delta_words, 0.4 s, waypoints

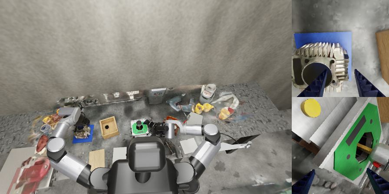R -4 1080 528, -57 75 34, -65 -67 37, 93. L -520 1046 524, -3 98 17, 99 1 11, 52. Camera 1155, -1 78 62, 100 1 0

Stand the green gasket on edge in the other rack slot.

R right 0 tipaway 0 open 1 L up 27 away 2 tipaway 1 open 1
